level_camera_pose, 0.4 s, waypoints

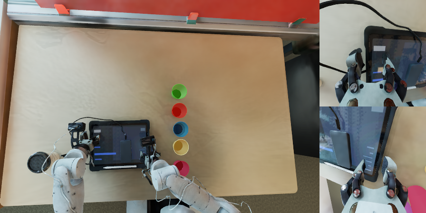R 31 964 -117, -29 90 31, 95 23 22, 49. L -239 962 -34, 12 87 48, 98 -18 8, 53. Camera 1008, 10 99 12, 99 -10 0
R508741221471590531595523522049 L440741241512587548598482508053

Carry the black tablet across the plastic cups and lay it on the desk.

R507727227464589529591526533044 L446730244513586549597479513049
